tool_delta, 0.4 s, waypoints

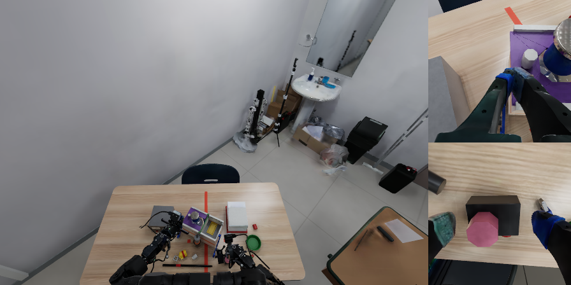R 101 1174 284, -3 99 15, 99 0 16, 75. L -163 1064 448, 37 49 79, 90 0 -43, 0. Camera 1222, 1 71 70, 100 -2 0

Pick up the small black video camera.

R496500530500499501501 L500500500
